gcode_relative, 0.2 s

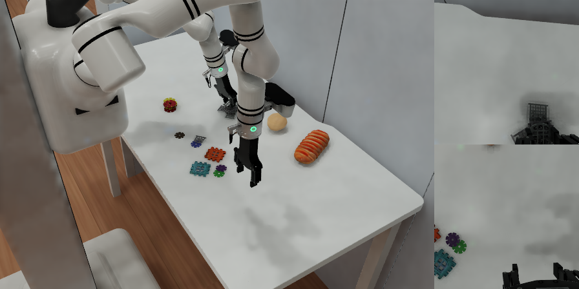R 291 -248 122, 1 0 -100, 0 -100 0, 54. L 483 136 40, 30 5 -95, 15 -99 0, 29. Camera -185 -890 909, 39 65 -65, 86 -52 0

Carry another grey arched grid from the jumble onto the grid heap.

T1 G91 G1 X0.0 Y0.0 Z0.0 A0.0 B0.0 C0.0 S54.2
T2 G91 G1 X0.3 Y-0.1 Z-2.7 A0.0 B0.0 C-0.2 S18.5
